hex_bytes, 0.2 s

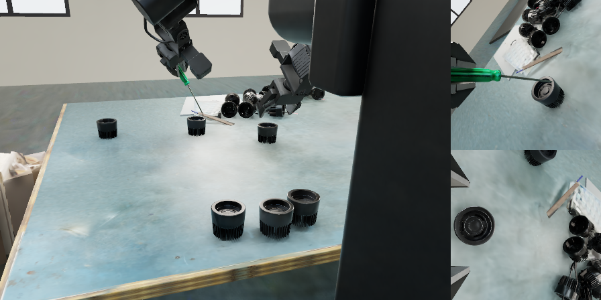R 141 276 1065, -25 77 59, 92 0 39, 86. L -131 160 1102, -1 63 78, -75 51 -42, 17. Camera 371, 0 34 94, 100 -1 0

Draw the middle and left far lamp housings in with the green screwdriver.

8008008008008008002D67B37F48468167F083AFFF
